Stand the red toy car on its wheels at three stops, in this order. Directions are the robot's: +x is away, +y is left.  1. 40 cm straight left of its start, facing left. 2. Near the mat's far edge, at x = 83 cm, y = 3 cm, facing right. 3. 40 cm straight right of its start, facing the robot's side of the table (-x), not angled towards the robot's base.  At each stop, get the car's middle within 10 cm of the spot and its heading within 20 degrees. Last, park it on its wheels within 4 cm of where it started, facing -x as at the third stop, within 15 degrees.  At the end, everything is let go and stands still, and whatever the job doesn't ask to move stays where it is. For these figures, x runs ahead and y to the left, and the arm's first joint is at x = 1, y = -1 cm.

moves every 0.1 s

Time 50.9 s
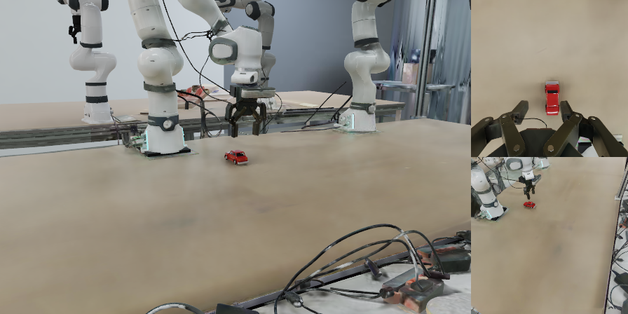C514 R507575596497600504411499454064e426429628

done
